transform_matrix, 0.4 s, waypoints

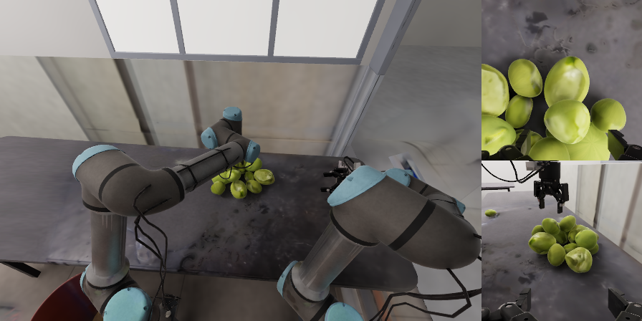R 531 -352 191, 29 83 -47, 95 -32 1, 87. L 620 56 167, 0 0 -100, -55 84 0, 88. Camera -102 -17 949, 70 4 -71, 6 -100 1
right matrix: 0.148 0.946 0.288 0.531 0.449 -0.324 0.833 -0.352 0.881 0.005 -0.473 0.191; gripper: 0.087
left matrix: -0.837 -0.547 -0.002 0.620 -0.547 0.837 0.004 0.056 -0.001 0.004 -1.000 0.167; gripper: 0.088

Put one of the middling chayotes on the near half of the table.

right matrix: 0.148 0.946 0.288 0.532 0.449 -0.324 0.833 -0.352 0.881 0.006 -0.473 0.191
left matrix: -0.837 -0.547 -0.002 0.619 -0.547 0.837 0.004 0.056 0.000 0.004 -1.000 0.086
